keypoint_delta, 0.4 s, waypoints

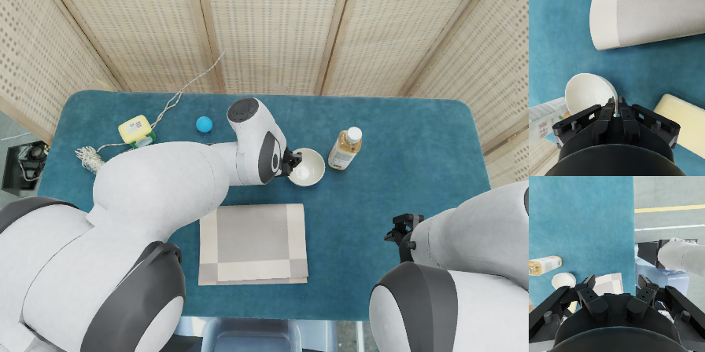R 232 553 41, -3 100 -3, -11 -4 -99, 85. L 70 820 338, 34 94 -1, -94 34 2, 6. Camera 862, 0 93 36, 100 0 0

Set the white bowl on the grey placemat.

L499474500506498501495502501
